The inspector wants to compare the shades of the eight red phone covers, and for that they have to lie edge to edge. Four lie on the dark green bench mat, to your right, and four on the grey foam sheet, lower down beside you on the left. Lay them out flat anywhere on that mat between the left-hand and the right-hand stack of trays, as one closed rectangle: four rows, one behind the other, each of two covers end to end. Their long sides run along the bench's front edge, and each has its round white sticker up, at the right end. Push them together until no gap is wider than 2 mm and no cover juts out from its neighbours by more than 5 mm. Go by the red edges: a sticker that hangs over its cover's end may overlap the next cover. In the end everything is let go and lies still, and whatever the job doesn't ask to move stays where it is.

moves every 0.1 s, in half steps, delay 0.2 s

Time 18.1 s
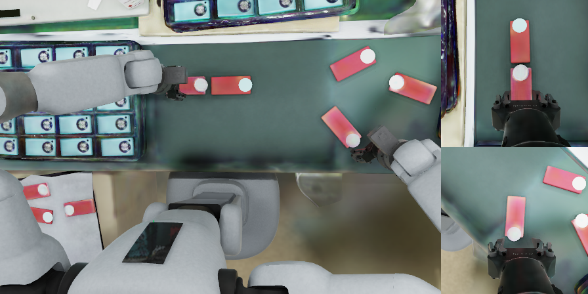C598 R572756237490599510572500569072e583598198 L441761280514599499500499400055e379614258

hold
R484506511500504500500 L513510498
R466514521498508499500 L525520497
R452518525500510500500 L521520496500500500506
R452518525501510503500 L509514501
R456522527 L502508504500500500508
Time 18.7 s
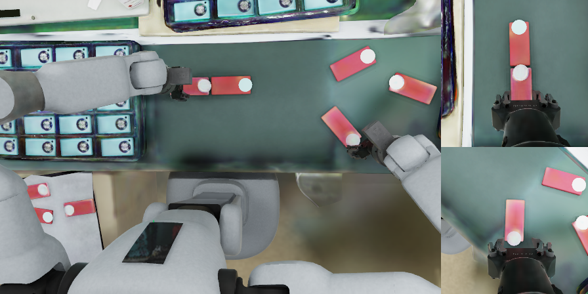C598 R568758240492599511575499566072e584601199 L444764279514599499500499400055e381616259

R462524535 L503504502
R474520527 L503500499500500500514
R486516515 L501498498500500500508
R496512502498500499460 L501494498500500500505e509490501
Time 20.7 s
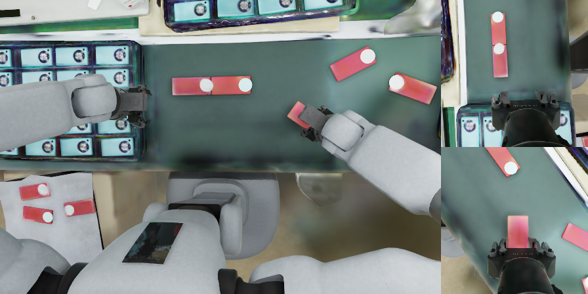C598 R533753252489599511556497582054e577602215 L418738261510599497498497400071e367585242

R426496506501478498490e453492562 L444484454
R425490508503476499490e447486559 L443484451499502502500
R426492506503476499490 L445486452
R425494504503478499490 L445488452
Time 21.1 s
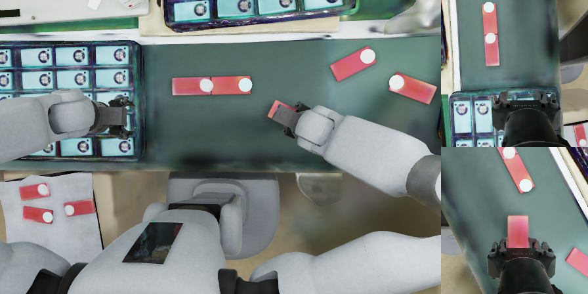C598 R517752255488599511541494591054e569602227 L404734251508600497496497400072e360579233

R426498502503478499490 L444490454
R423498503505478499490 L445492452499500502500
R425500504505478499490e432498554 L445494452
R425502501503478499490e425496555 L445494452
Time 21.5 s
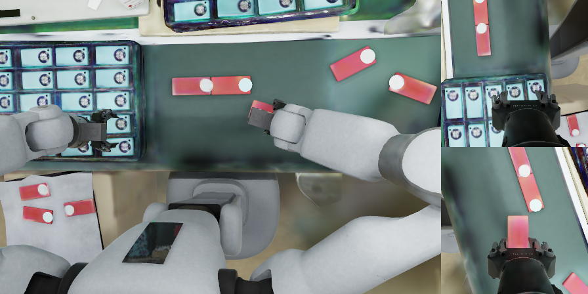C598 R502752257487598513527490596054e559601236 L393732243507600496496497400072e354575224

R427506505504478498490 L444494454
R428508507507480497490 L444496454
R433514506507482497490 L444498454497500501500
R436518505504482498490e427512540 L443498456e473494453
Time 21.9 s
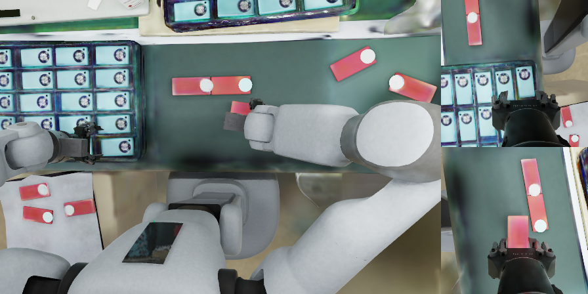C598 R489752258486598515515487598054e548602245 L382732235507600496495497400072e349572216

R450520505504484498490e434510532 L443500456e472496450
R463518508504488498490 L445502455
R477518503501492498490 L444504457
R484514504503494499490 L443504458
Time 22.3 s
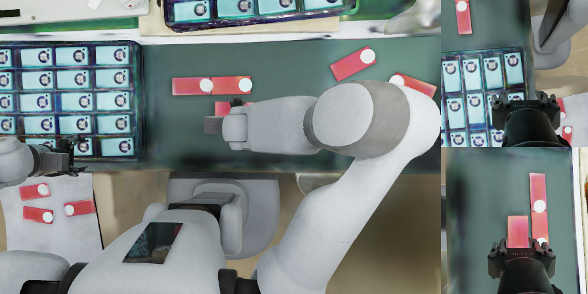C598 R477756259486598516503484599054e535605252 L369732225506600495495496400072e345570206

R491512504 L443506458
R493510500 L442506460501498503500
R496506500 L441508462e490498475
L441508462e487502476
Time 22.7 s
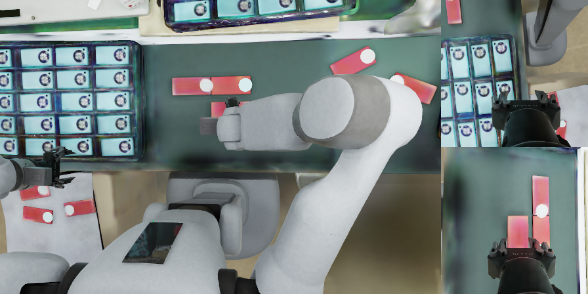C598 R475759260486598517500483598054e532608254 L357733217506600495495496400072e344568201

L441510462
L439512463
L440514464
L439514465
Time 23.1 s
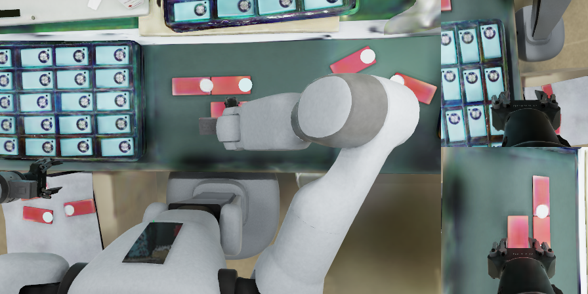C598 R475759259486597517500483598054e532609255 L346735209506600495495496400072e342569198

L437516464
L439518463
L439520463500500500500
L439520463
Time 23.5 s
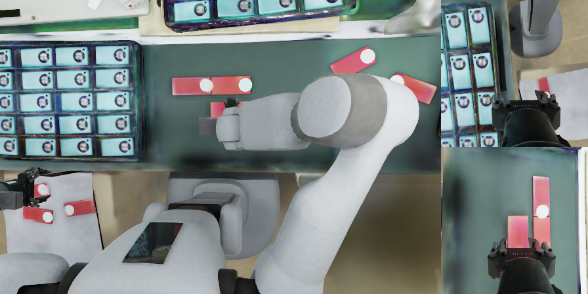C598 R474759259486597517500483598054e532609255 L336738203506600496495496400072e340571198

L436522463
L436524463
L437526464502500501500e468530487
L437526464e469532486
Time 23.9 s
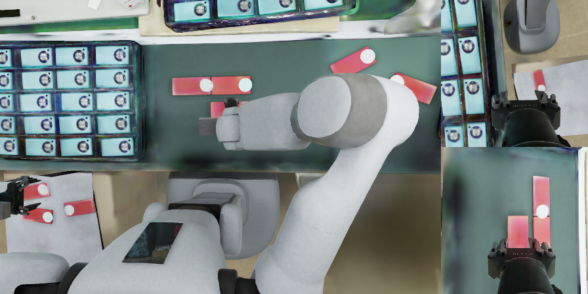C598 R474759259486597517500483598054e532609255 L323743194506600496495496400072e334576197

L440528468
L439528470
L438530467
L438530467
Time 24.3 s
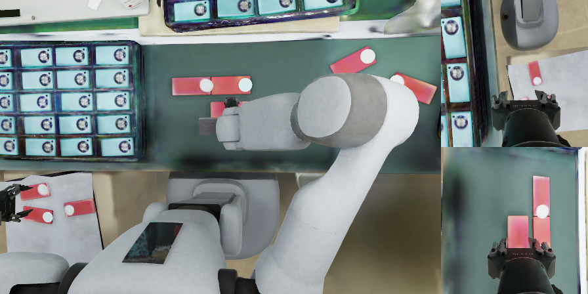C598 R474759259486597517500483598054e532609255 L311748188506600497495497400072e328583195

L437532469
L437534469502502501500
L437534469
L438534467
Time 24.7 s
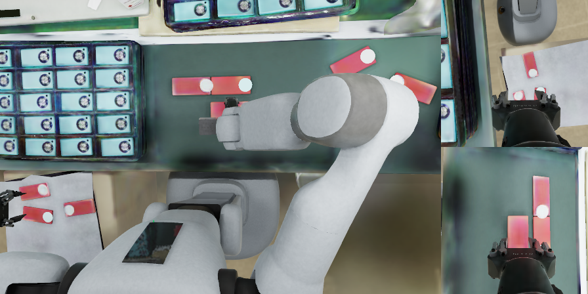C598 R474759259486597517500483598054e532609255 L300755182507600498494498400072e322591193

L438536471
L441538471
L439538472500502500500
L439540472
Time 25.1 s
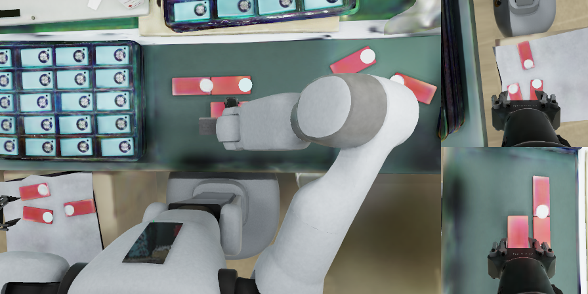C598 R474759259486597517500483598054e532609255 L290762176507600498494498400072e317600191

L438540471
L439540472
L441542474501502503500
L442544476
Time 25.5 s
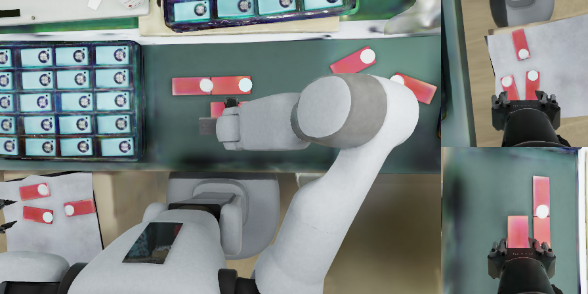C598 R474759259486597517500483598054e532609255 L279771170508600498493498400072e312613187

L443546475500504500500
L443546475
L459526487
L466522491
